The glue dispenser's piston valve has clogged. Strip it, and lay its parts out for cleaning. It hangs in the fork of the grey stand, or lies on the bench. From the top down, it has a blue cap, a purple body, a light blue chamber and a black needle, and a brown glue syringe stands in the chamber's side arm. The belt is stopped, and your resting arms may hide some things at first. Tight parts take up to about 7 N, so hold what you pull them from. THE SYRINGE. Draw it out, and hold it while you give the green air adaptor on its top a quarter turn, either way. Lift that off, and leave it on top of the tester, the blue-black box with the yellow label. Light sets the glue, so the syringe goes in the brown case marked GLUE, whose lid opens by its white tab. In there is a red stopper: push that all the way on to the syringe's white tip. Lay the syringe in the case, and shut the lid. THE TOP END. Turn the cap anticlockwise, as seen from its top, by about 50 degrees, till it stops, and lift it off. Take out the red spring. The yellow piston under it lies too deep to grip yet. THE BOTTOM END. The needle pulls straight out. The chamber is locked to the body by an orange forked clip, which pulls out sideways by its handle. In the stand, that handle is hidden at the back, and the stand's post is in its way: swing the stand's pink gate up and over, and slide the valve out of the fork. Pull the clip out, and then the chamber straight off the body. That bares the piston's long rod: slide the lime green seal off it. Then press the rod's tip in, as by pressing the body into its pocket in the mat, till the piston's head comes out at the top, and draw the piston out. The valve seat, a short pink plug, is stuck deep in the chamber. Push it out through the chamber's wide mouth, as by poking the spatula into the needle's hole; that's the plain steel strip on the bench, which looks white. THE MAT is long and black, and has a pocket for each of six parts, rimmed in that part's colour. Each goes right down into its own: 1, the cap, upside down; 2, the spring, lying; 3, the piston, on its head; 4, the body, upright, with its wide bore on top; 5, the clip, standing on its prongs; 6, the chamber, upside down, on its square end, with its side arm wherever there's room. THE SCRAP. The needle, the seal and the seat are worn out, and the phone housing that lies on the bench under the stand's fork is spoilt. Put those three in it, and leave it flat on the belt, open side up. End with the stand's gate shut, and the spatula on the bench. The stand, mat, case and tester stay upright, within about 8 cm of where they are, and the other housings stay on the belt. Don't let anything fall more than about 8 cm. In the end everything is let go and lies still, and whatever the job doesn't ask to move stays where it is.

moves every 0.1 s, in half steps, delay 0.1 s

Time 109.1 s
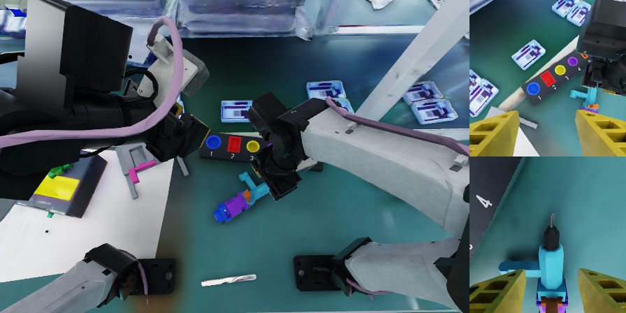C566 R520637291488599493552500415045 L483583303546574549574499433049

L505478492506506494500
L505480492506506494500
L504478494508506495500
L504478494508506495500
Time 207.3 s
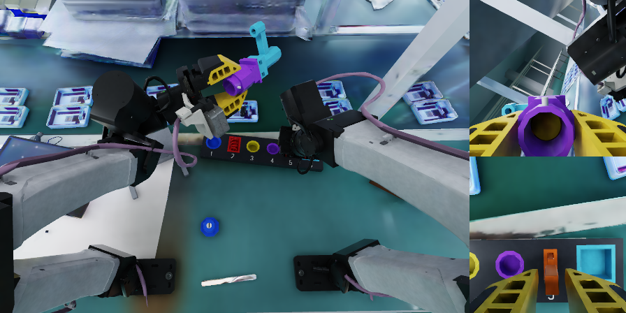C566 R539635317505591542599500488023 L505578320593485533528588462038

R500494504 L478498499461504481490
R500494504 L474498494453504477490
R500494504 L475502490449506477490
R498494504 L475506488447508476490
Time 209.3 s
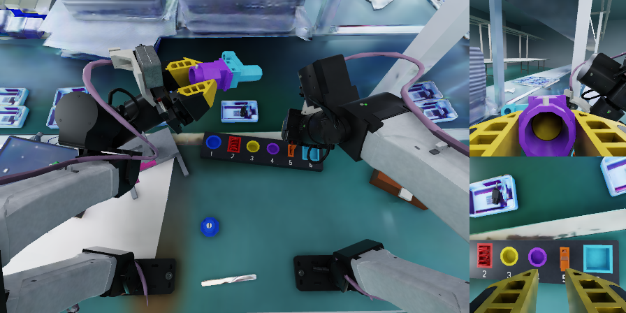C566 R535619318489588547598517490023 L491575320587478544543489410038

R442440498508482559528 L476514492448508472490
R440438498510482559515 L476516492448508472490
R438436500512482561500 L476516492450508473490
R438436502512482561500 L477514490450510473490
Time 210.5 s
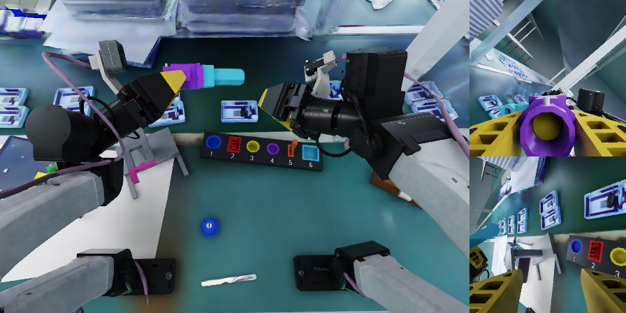C566 R515596319425545549555583508051 L479575319582478553516420442038

R448420493518480561500 L477530488442510474490
R462432493517482545500 L484532493453508481490
R462436491517482543500 L484532493455506481490
R467444490515484539500 L487530491459506483490
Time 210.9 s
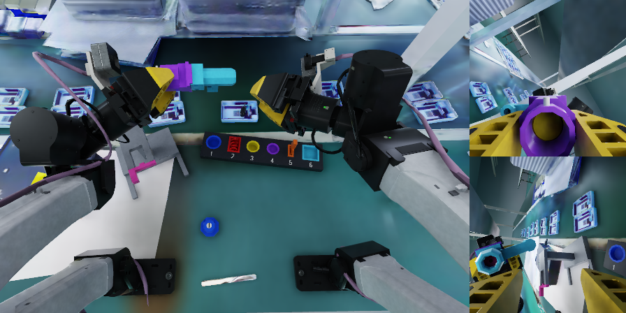C566 R510589320416525549536592513051 L477575318581480554506410457038

R467456488512484537500 L485528491461506483490
R477468488510486527500 L489526491469504488490
R481466491512488525500 L494526494477504490490
R483472489513490521500 L498526494482504495490
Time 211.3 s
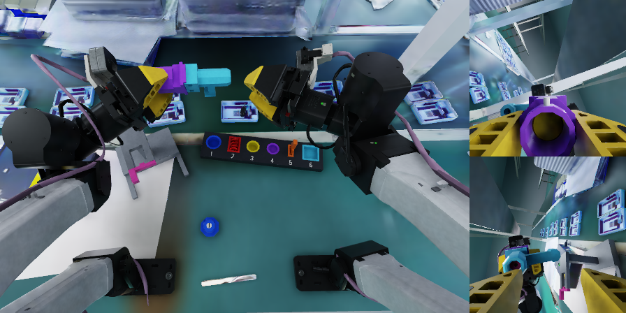C566 R506583320412509547519596518051 L474575318581481555499405469038

R481478487511490521500 L498526496486502497490
R483480487509490519500 L498524496490502499490
R485478489509490519500 L498524498490500499490
R487478491509492519500 L498520498492500499490
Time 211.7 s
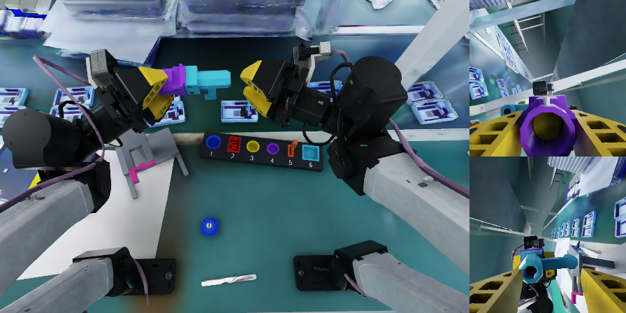C566 R504579320411500545510597520051 L474577317581482555498404472038

R491486489509492515500 L500514500494500500490
R493494487507494511500 L500506500
R497498488508494507500
R497500488506494502500
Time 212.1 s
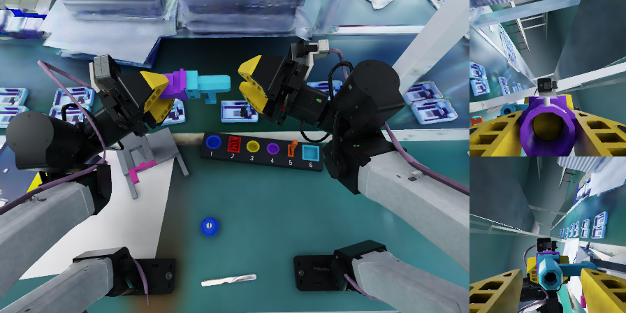C566 R503577320410494543504597522051 L474578317581484556497403475038

R497504488504494500500
R497508490504494500500
R499508490
R498506494
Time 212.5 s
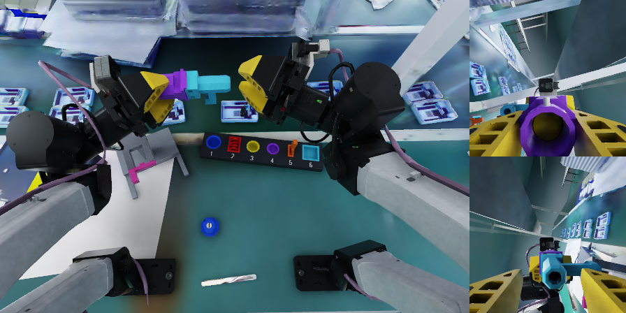C566 R503577320410493543503597523051 L474579317581484556497403475038

R498502496
hold
hold
hold
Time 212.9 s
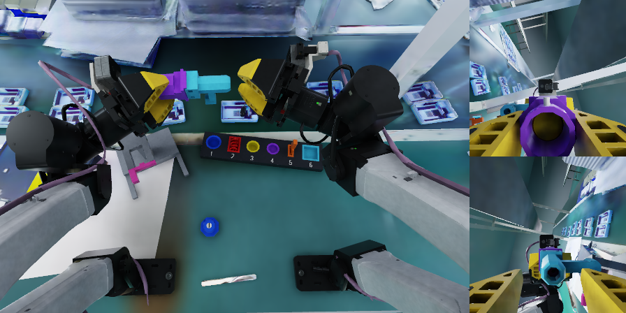C566 R502577319409492541503597525051 L474579317581484556497403475038

hold
R490504499496500500500
R478504497494500502500
R468504496494500502500
R470504502494502502500
R479502509494506502500
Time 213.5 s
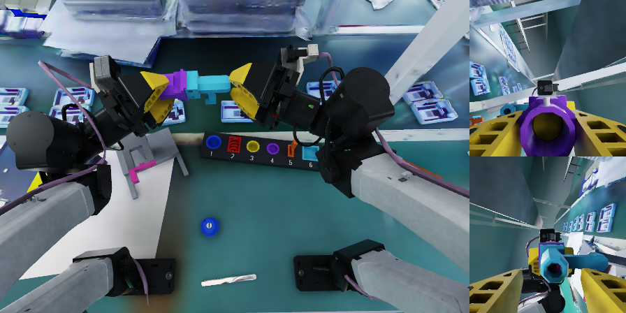C566 R498578316408493538502597523051 L474579317581484556497403475038

R485498513496508500500
R485492513498508500500
R485492513500508500500
R485490513500508500500
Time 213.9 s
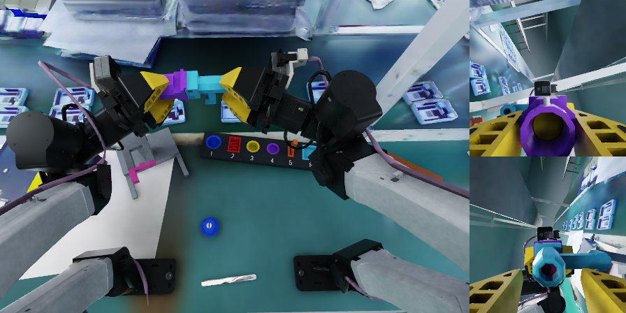C566 R494580316408494538502598521051 L474579317581484556497403475038

R485488515502508500500
R491484515504508502500
R497484516504508500500
R501482514504506500500
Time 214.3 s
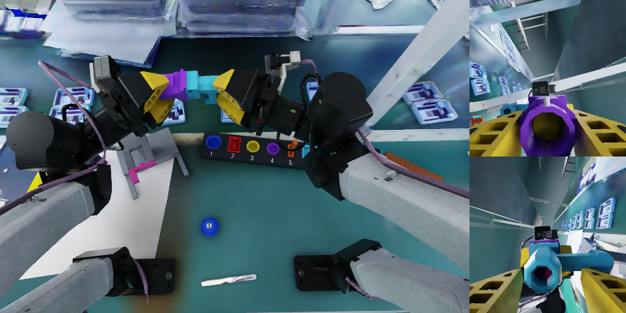C566 R492581316408495538502598519051 L474579317581484556498403475038

R501480512506506502500
R501480512506506502500
R501480512506506502500
R501482510504504500500
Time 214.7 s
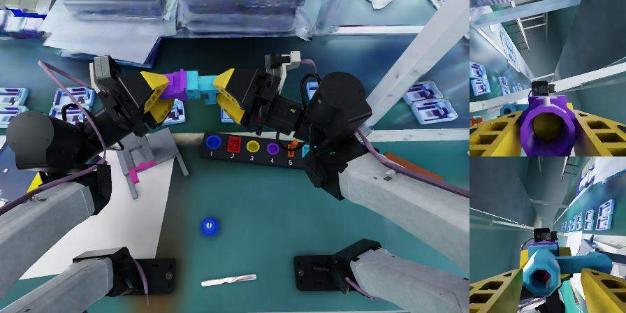C566 R492580316408494539502598520051 L474579317581484556498403475038

R500486506
R500496504
hold
R500504498
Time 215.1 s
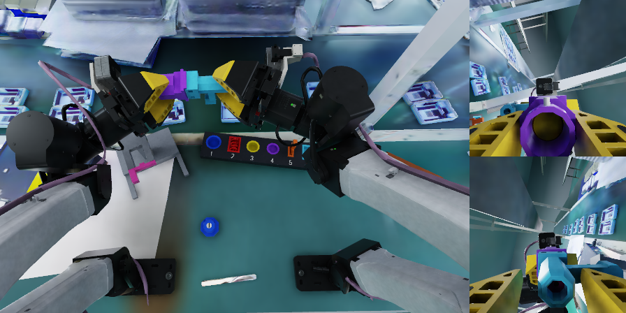C566 R492578318409493541502598522051 L474579317581484556498403475038

hold
hold
hold
hold
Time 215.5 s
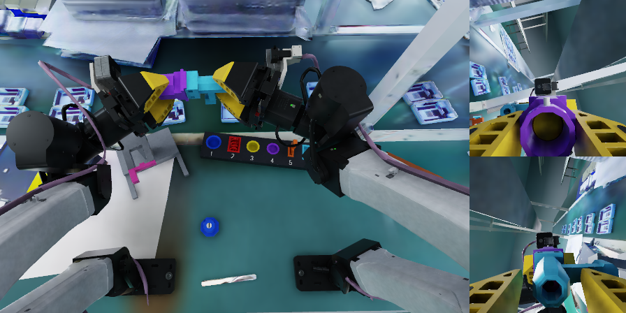C566 R492579318409494541503598520051 L474579317581484556498403475038

R500496498
R500496498
R500496498
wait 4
R500500500502500502460
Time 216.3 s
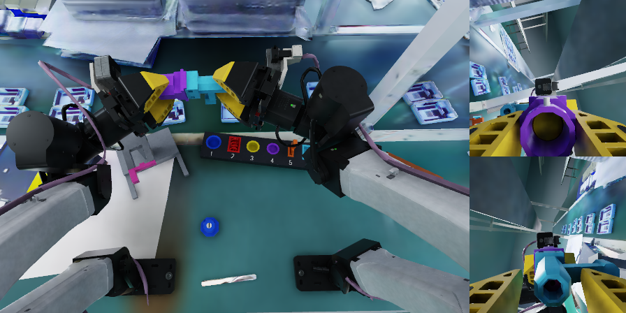C566 R492578318409494541503598521051 L474579317581484556498403475038

R500500500502500502460
R500500500502500500466
R500500498502500500474
R500500498502500500474
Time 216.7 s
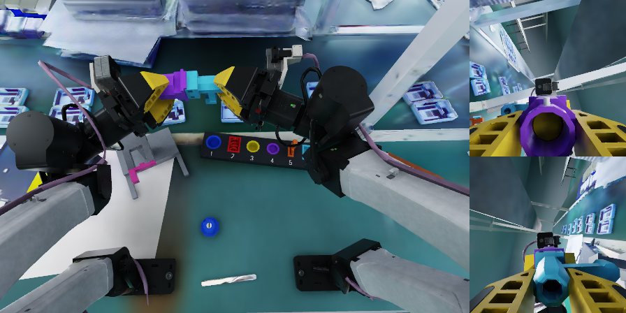C566 R492578318409494541503598521026 L474579317581484556498403475038

R500500500500500500474
R512500497502508502490
R524500494502516504490
R522500495502516504490
R526500496502518504490
R524500498502518504490
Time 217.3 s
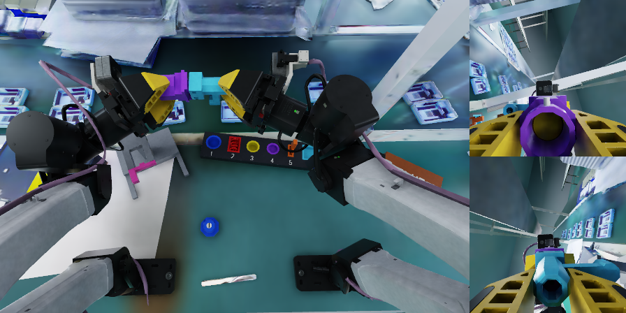C566 R495578317411492546503598522026 L475579316582484555498403475038

R528500498502520504490 L496500504
R522500499500514504490 L496500504
R518500501500514504490
R520504501498514504490
